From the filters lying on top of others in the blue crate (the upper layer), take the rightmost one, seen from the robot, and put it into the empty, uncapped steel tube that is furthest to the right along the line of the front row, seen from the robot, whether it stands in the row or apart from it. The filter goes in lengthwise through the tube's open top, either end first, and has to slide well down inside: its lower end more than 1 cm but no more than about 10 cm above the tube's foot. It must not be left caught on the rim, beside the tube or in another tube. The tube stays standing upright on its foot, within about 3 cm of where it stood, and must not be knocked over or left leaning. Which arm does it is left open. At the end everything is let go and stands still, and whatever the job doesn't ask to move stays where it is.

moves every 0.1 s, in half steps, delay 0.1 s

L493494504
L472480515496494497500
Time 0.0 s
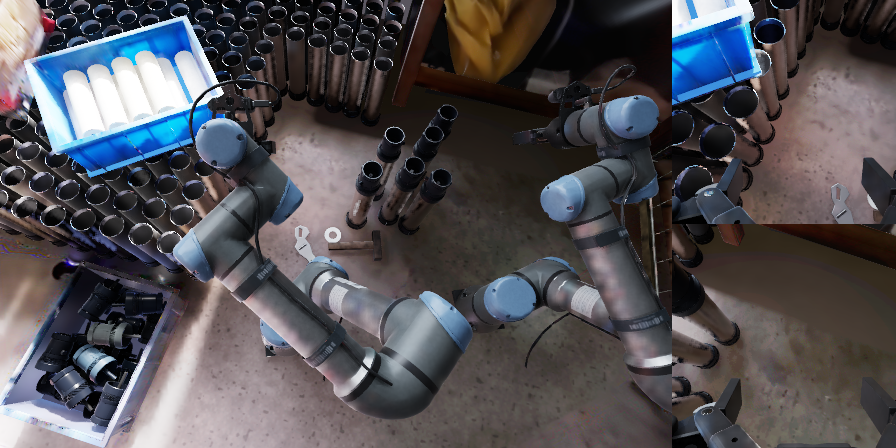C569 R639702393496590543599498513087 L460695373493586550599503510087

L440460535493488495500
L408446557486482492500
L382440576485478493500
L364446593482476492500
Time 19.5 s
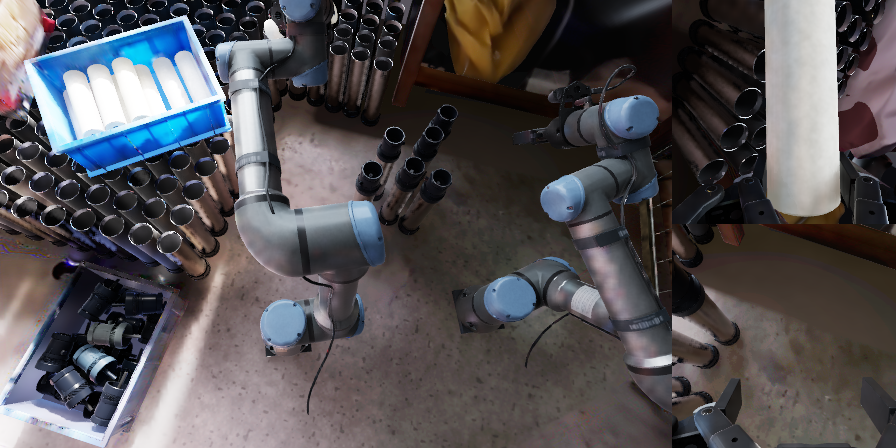C569 R639702393496590543599498513087 L510682469520569570473435571052

L637488500497498461490
L620488494494498464490
L603490492495500471490
L582492492496500475490
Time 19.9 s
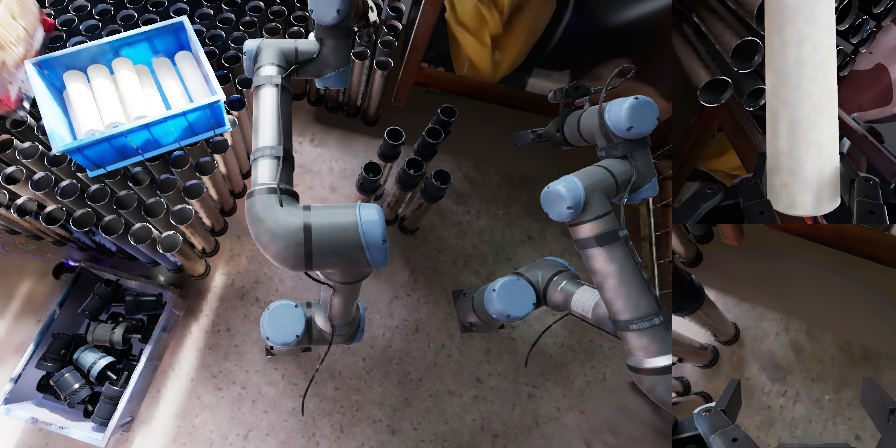C569 R639702393496590543599498513087 L535680469535564569457446572052

L562494493498500483490
L537496496499500489490
L517500498
hold
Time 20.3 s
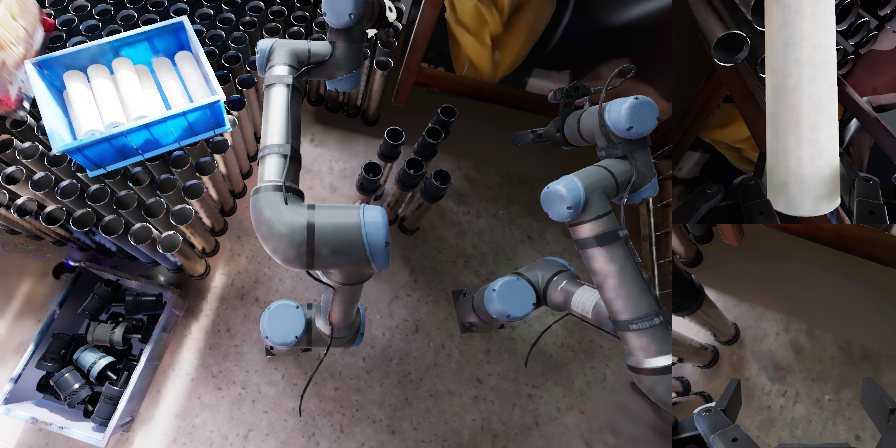C569 R639702393496590543599498513087 L545679468541561568452451573052

hold
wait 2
L509504509500498496490
L533508527503490485490
L564514547505482472490
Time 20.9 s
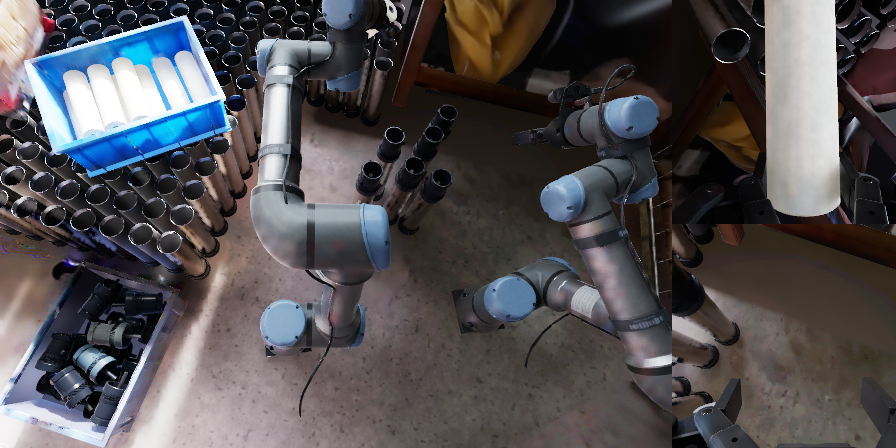C569 R639702393496590543599498513087 L546679469542560568450452573052

L584516554508478464490
L585518547507480462490
L562510530505486472490
L530504513501494486490
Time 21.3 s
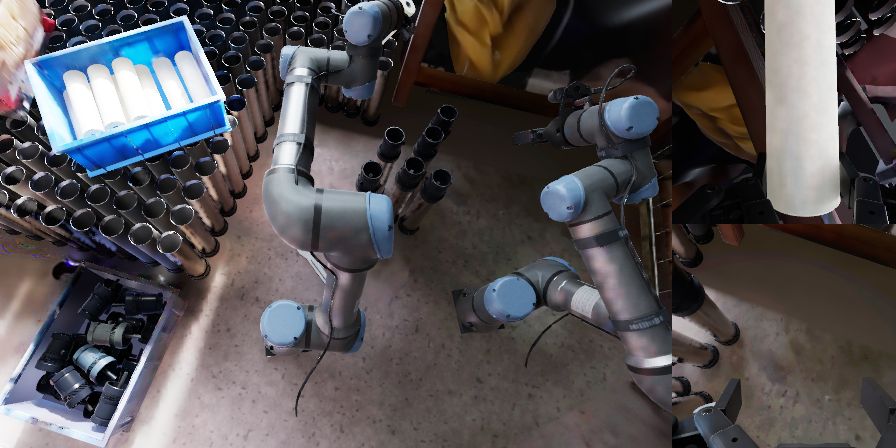C569 R639702393496590543599498513087 L560682478545548576433462564052

L506502503
hold
hold
hold
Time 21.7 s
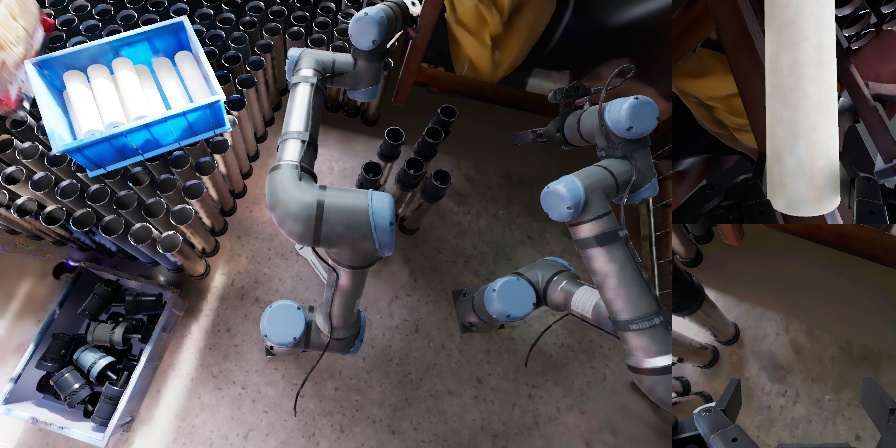C569 R639702393496590543599498513087 L562683478546546576431464563052

L507510501
L515518499
L523526496
L520522496
L523520496
L527518495
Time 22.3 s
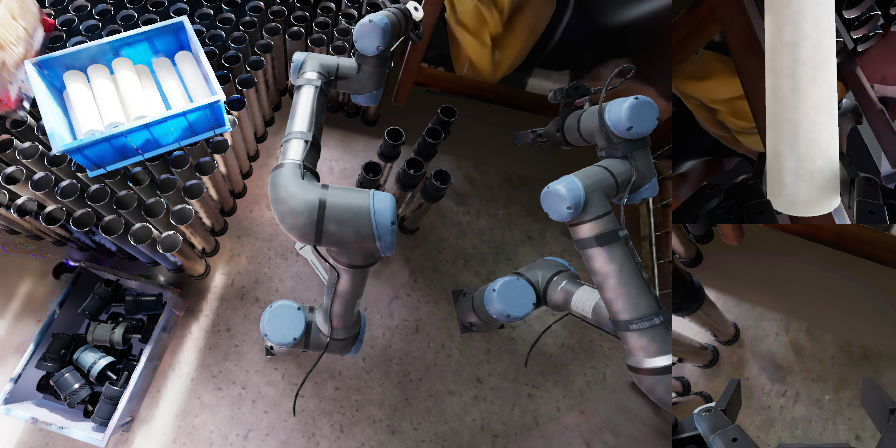C569 R639702393496590543599498513087 L566686478545546576431464563052

L529518495
L529518495
L529516495
L525512496
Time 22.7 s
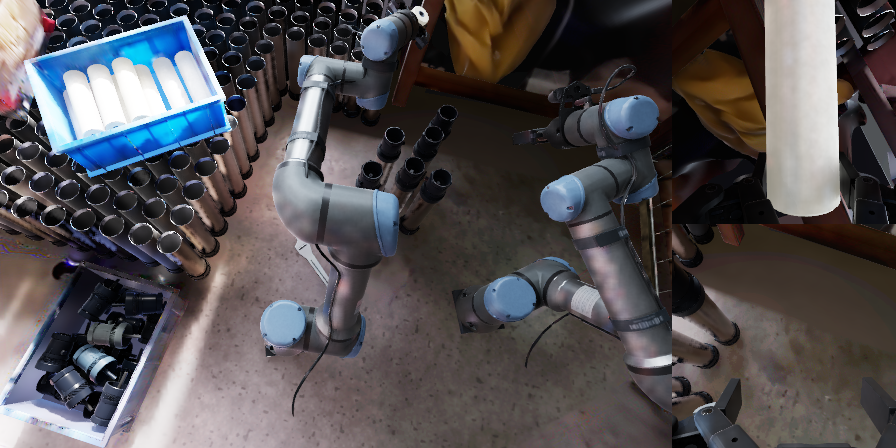C569 R639702393496590543599498513087 L570689478545546576431464563052

L520510496
L517510498
L512508498501500497490
L504510498
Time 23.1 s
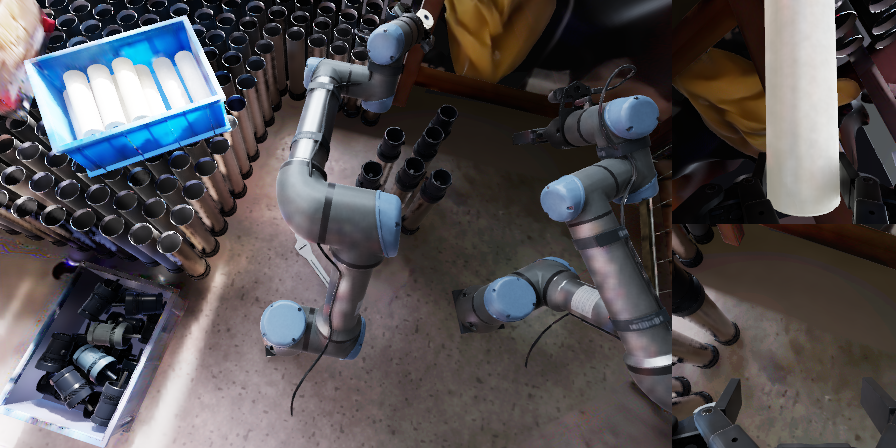C569 R639702393496590543599498513087 L573691477545546576431464563052

L488506500499500489490
L475506504498500483490
L471502505497500481490
L472502504498500483490
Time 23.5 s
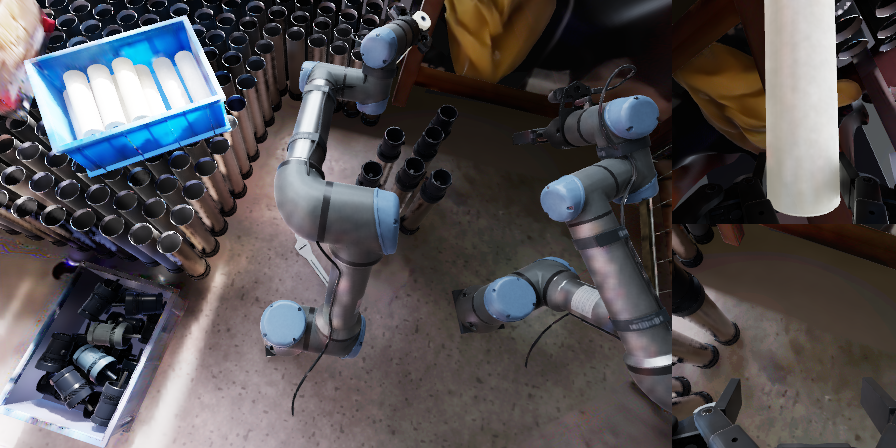C569 R639702393496590543599498513087 L572692477548544576429469563052

L471504502497500481490
L470502503497500479490
L470504503497500481490
L471508505498500483490
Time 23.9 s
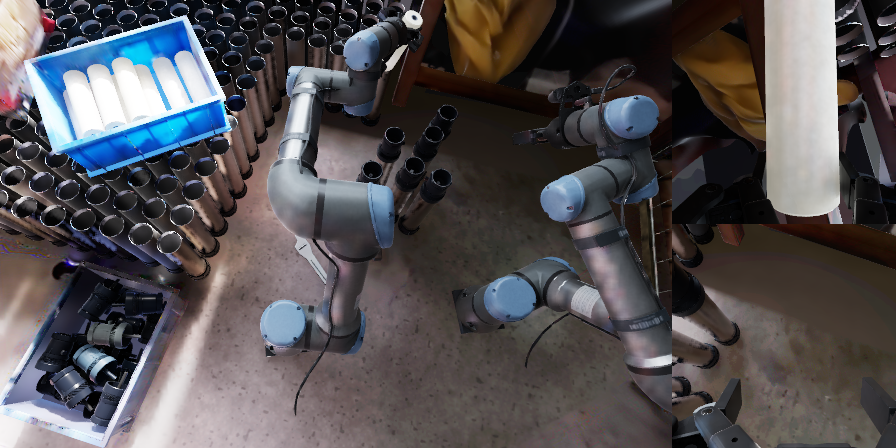C569 R639702393496590543599498513087 L567693478553539575426478563052

L471514505498500483490
L472518504497500481490
L472518504498500483490
L478516501497500486490
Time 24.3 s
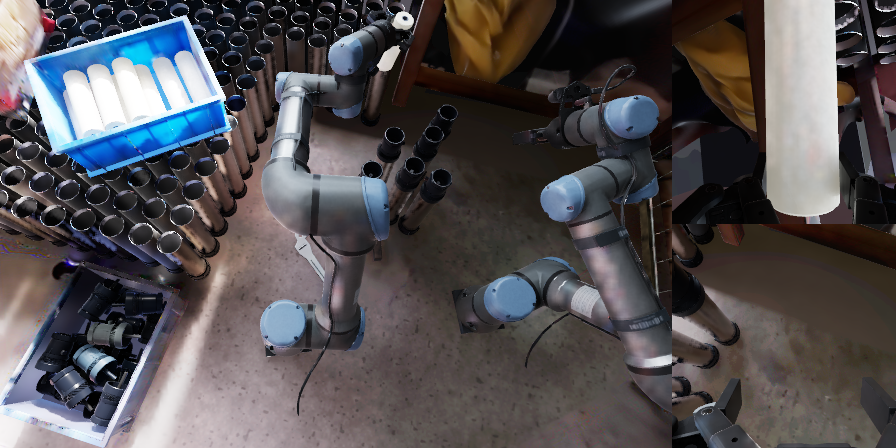C569 R639702393496590543599498513087 L561695479557533575424489563052

L482520501499500489490
L487524500497500490490
L486530503500500491490
L485530501499500489490
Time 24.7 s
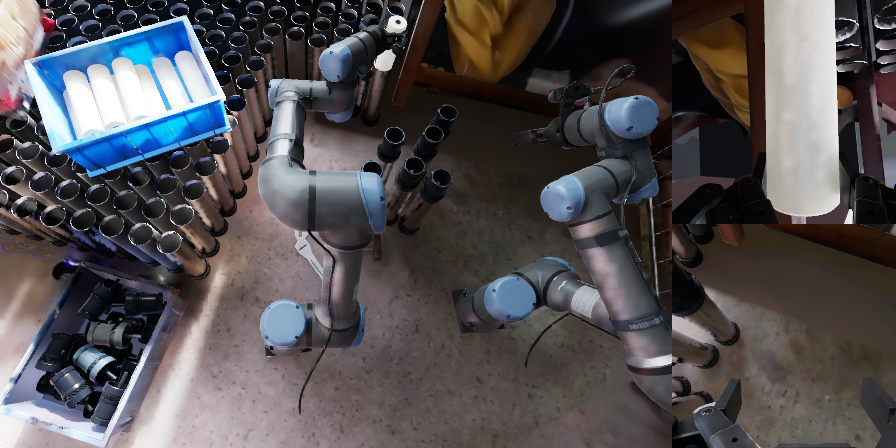C569 R639702393496590543599498513087 L558698479559530575423495564052

L487528500500500491490
L491528500
L496530502
L498534501
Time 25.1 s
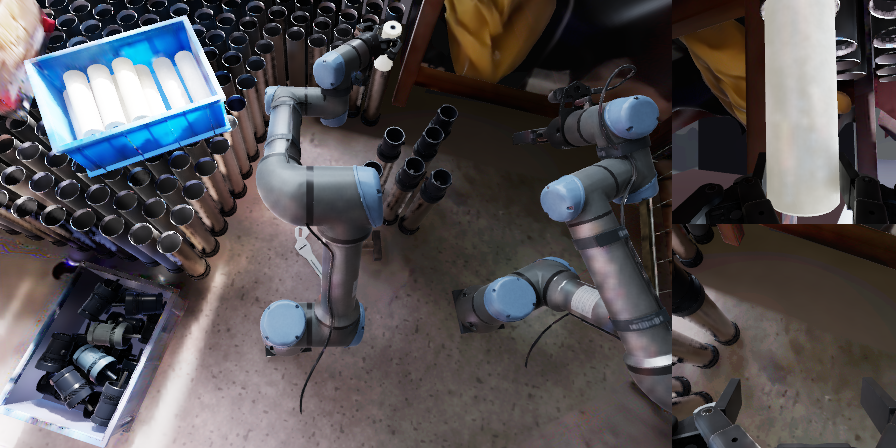C569 R639702393496590543599498513087 L556703479561528574423499564052

L500536500
L499536498
L499530498
L499528498
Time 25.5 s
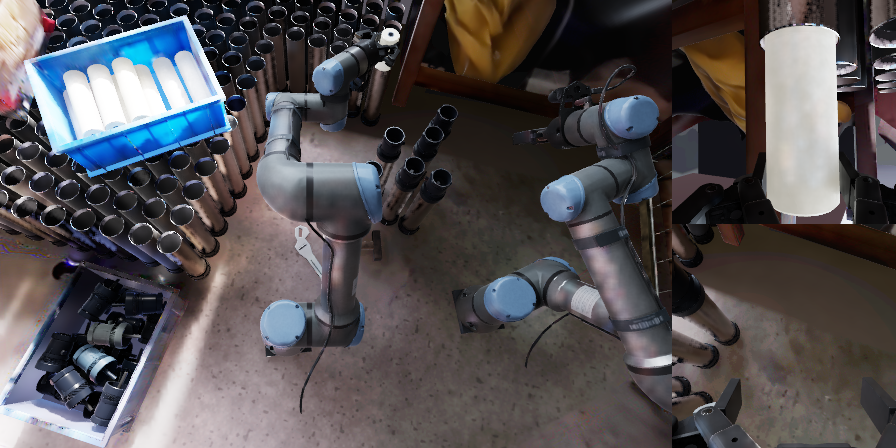C569 R639702393496590543599498513087 L556709480561528574423499564052

L498530501
L498534501499500498490
L498532501
L499528498
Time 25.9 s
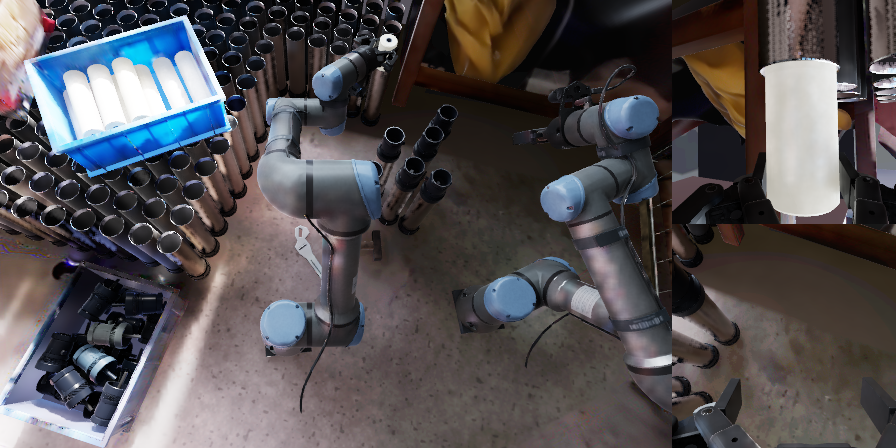C569 R639702393496590543599498513087 L555715480561527574423499564052

L499526498
L499522498
L500520500
L500518500
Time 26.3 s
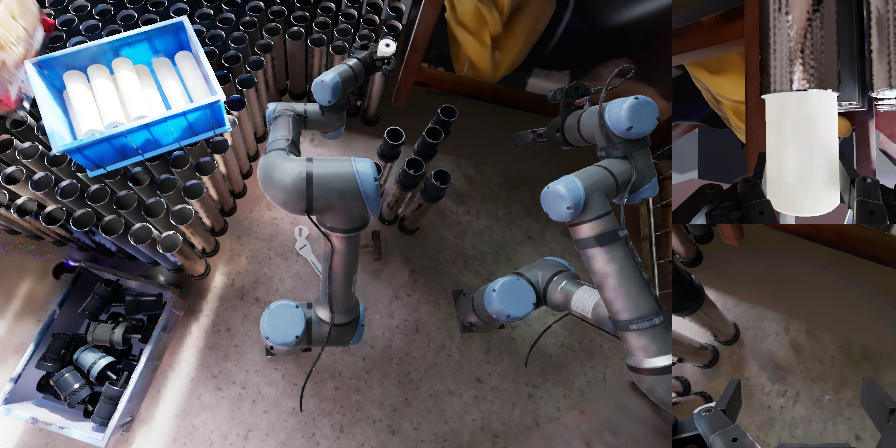C569 R639702393496590543599498513087 L555719480561527574423499564052

L500518500
L500516500
L500514500
L500512500
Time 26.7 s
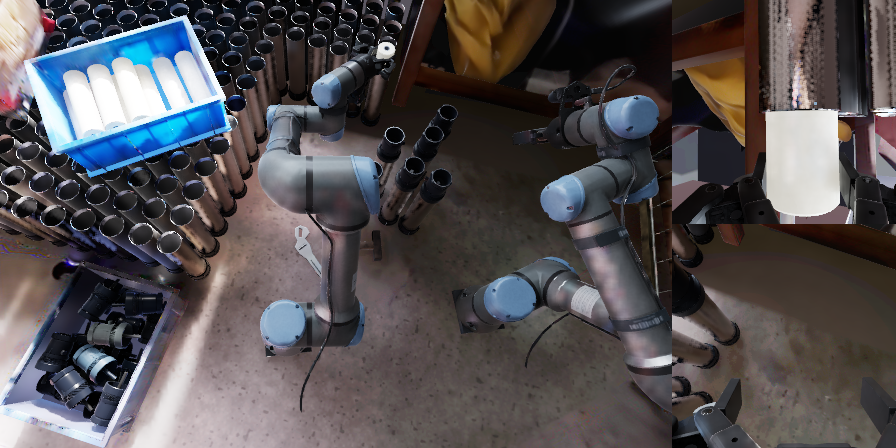C569 R639702393496590543599498513087 L555722480561527574423499564052

L499512498
L499512498
L499510498
L500510500
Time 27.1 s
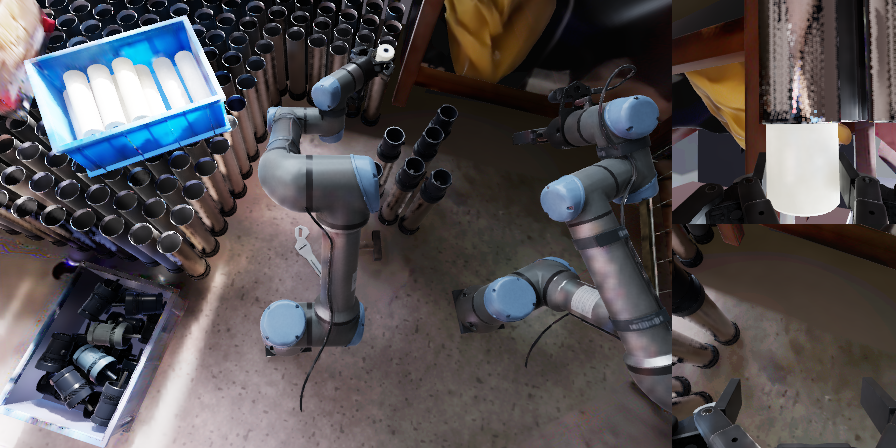C569 R639702393496590543599498513087 L555724480561527574423499564052

L500508500
L500508500
L500506500
L500508500
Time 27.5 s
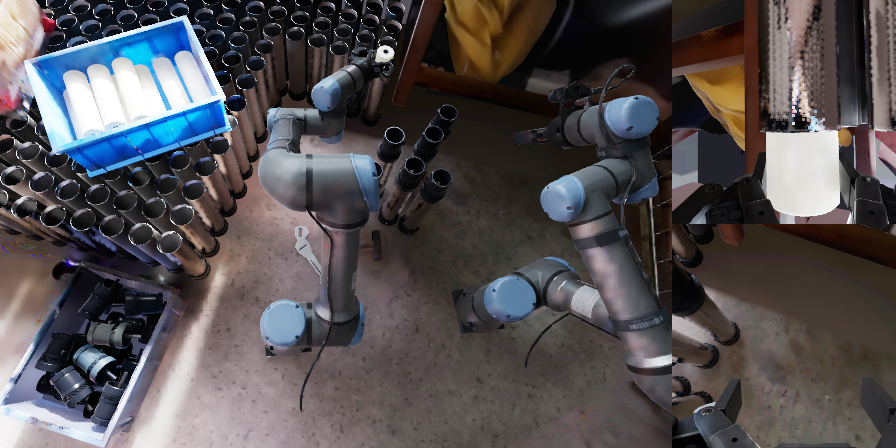C569 R639702393496590543599498513087 L555725480561527574423499563052

L499508498
L499506498
L499506498
L500506500499500498490
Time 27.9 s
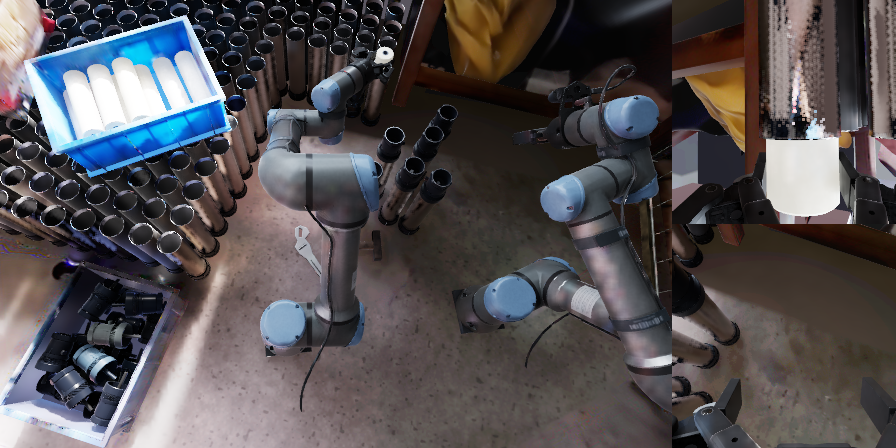C569 R639702393496590543599498513087 L555726480561527574423499564052

L500508500
L500506500
L500506500
L500504500
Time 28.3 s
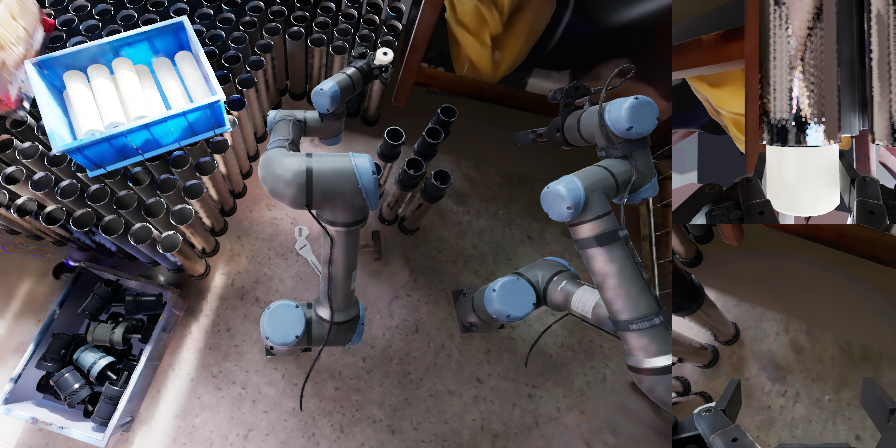C569 R639702393496590543599498513087 L555727480561527574423500563052

L499504498
hold
hold
hold
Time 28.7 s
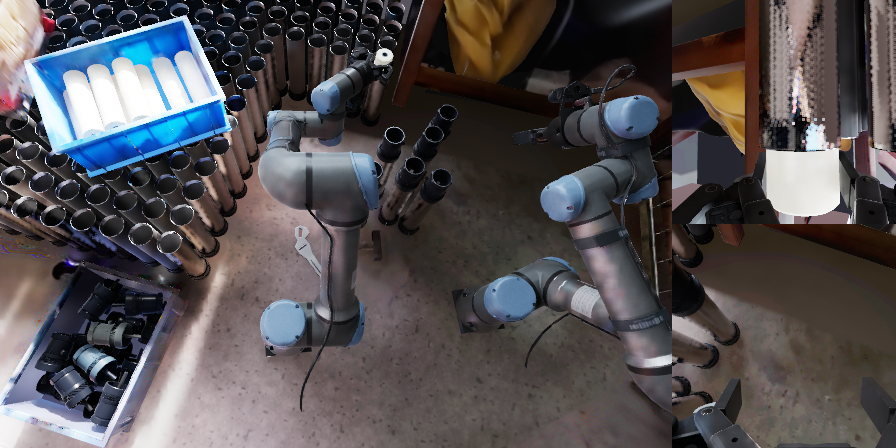C569 R639702393496590543599498513087 L555728480561527574423500563052

hold
L500500500500500500536
L500500500500500500536
L500500500500500500536
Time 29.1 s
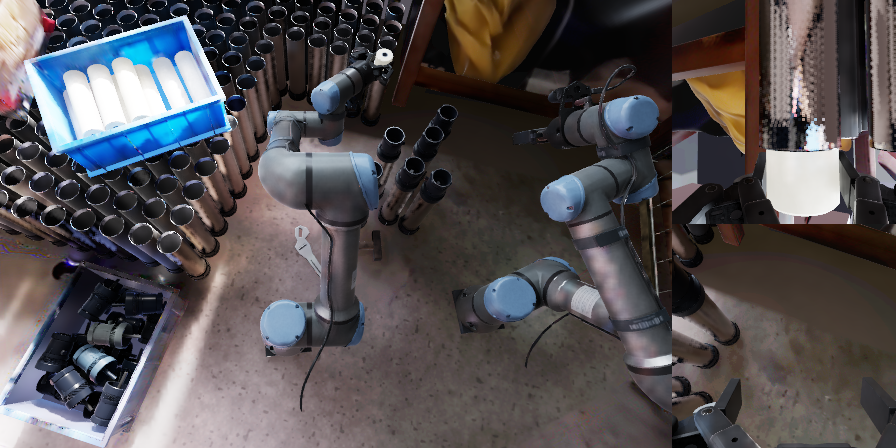C569 R639702393496590543599498513087 L555728480561527574423500564052

L500500500500500500526
L500500500500500500513
hold
hold
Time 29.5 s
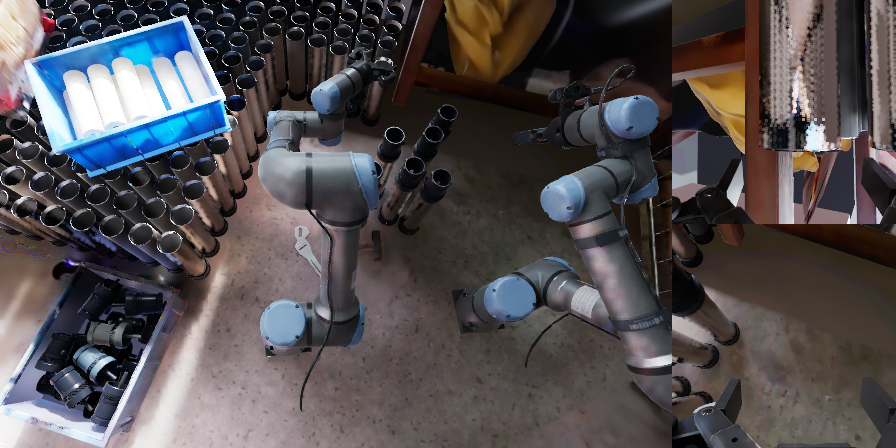C569 R639702393496590543599498513087 L555728480561527574423500564087

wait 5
L499488498
L497476495496500502500
L493466492
L493466492496500505500
L494470494
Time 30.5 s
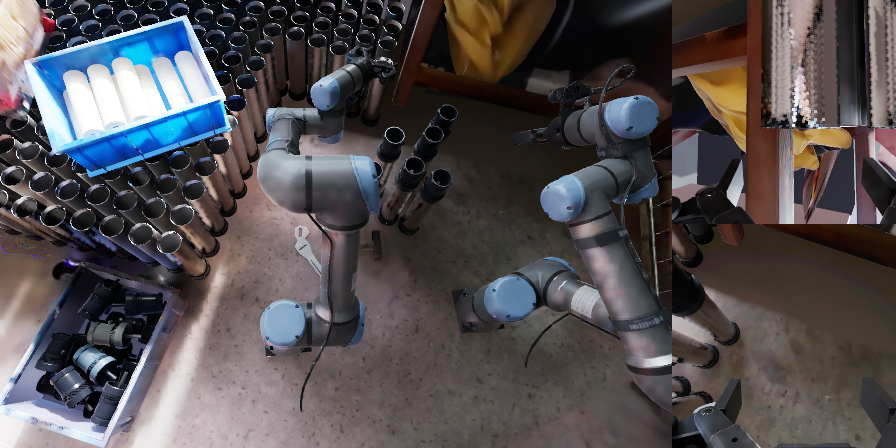C569 R639702393496590543599498513087 L554724479561529574423501564087

L494470494494500506500
L493468492490500508500
L491466491490500510500
L493466492491500509500
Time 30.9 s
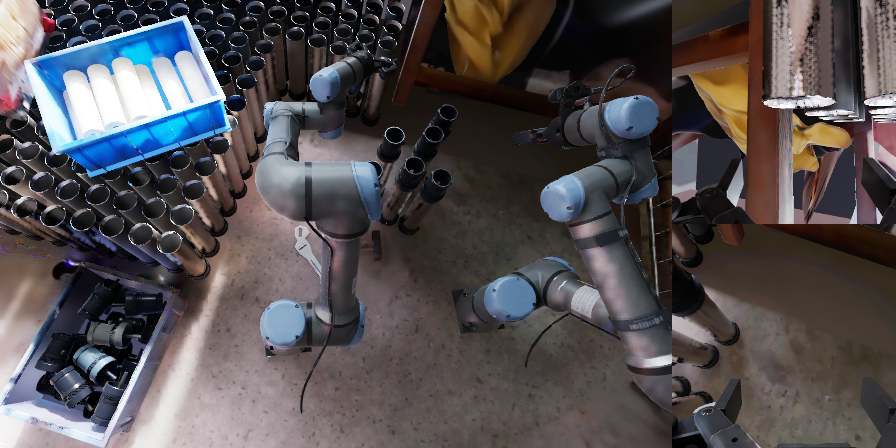C569 R639702393496590543599498513087 L553719477560535572423501564087

L494468494493500508500
L493468492489500508500
L493468492488500511500
L494466489488500511500
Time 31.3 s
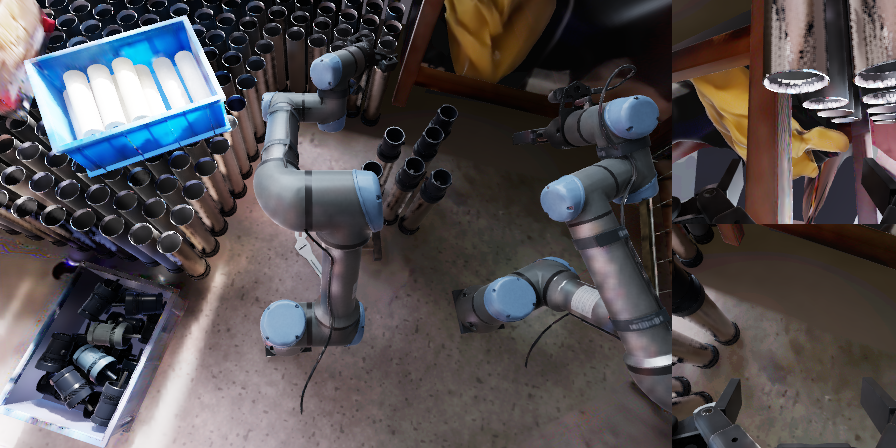C569 R639702393496590543599498513087 L552714476558541570423501564087

L495466491488500511500
L498474492490500508500
L500484496496500505500
L502496499
